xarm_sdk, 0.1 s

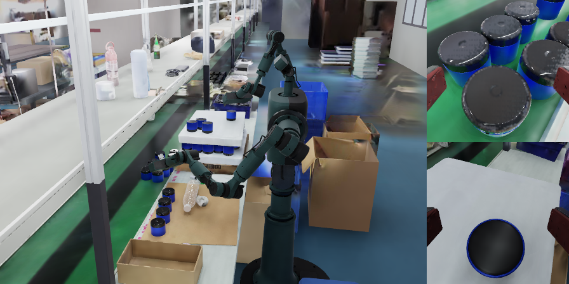R 297 -468 295, 36 -76 -54, -90 -43 0, 76. L 628 -19 61, 55 -66 -51, -77 -64 0, 77. Camera 86 1829 897, 13 -93 -34, -99 -14 0
right.set_servo_cartesian([297.1, -468.3, 295.5, 179.8, -57.4, -64.4])
right.set_gripper_position(747)
left.set_servo_cartesian([627.7, -19.1, 61.4, 179.8, -59.6, -49.8])
left.set_gripper_position(759)

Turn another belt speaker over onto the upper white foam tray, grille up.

right.set_servo_cartesian([296.9, -468.3, 295.4, 179.8, -57.4, -64.4])
right.set_gripper_position(753)
left.set_servo_cartesian([629.0, -19.3, 55.8, 179.7, -59.9, -50.4])
left.set_gripper_position(747)
